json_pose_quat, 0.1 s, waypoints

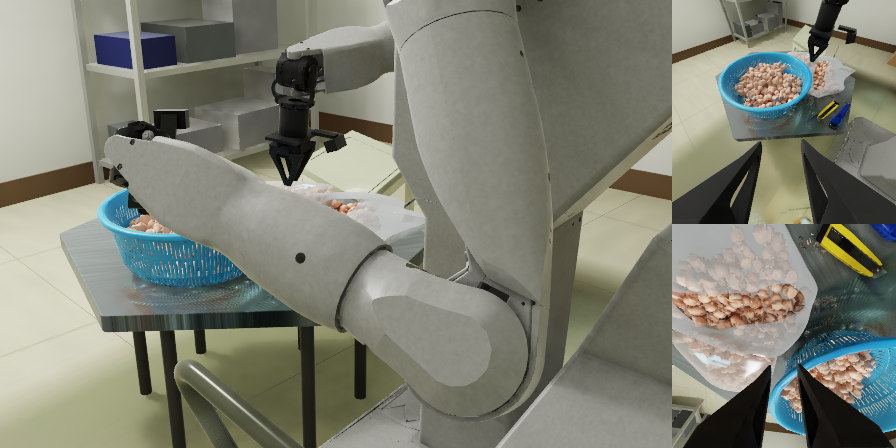R 506 -72 154, 9 2 -100, -29 96 -1, 31. L 358 290 240, 55 -65 -53, -76 -65 0, 46. Camera -439 855 571, 62 -69 -36, -75 -66 -1
{"right": {"position": [0.506, -0.072, 0.154], "rotation": [0.045, -0.148, 0.988, 0.002], "gripper": 0.031}, "left": {"position": [0.358, 0.290, 0.240], "rotation": [0.206, 0.793, -0.366, 0.441], "gripper": 0.046}}

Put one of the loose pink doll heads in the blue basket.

{"right": {"position": [0.477, -0.095, 0.121], "rotation": [0.037, -0.141, 0.989, 0.006]}, "left": {"rotation": [0.206, 0.793, -0.367, 0.440], "gripper": 0.047}}
